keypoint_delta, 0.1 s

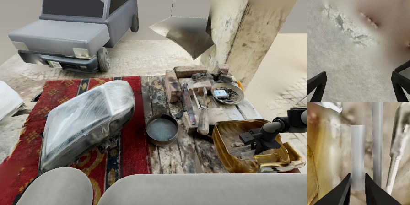R 451 646 314, -9 98 -20, -17 18 97, 19. L -483 762 -64, -33 92 -21, 70 39 59, 89. Base. Camera 661, -1 72 69, 100 1 0

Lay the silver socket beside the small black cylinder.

R500499500497503519504496483 B500500500
